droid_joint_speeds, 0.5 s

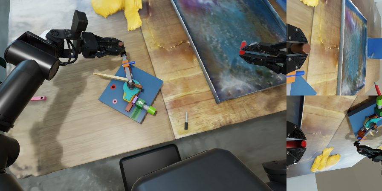R joints -2 -141 50 -108 -15 -54 -28, 384 -377 249, 68 55 -48, 57 0 82, 16. L joints 97 141 93 -71 59 11 -51, 588 30 142, 11 -86 -51, -99 -12 0, 23. Camera 170 38 709, 31 -8 -95, -25 -97 0

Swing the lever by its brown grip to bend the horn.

[0.00, 0.00, 0.00, 0.00, 0.00, 0.00, 0.00, 1.00, 0.00, -0.09, 0.00, -0.01, -0.01, -0.04, -0.07, 1.00]
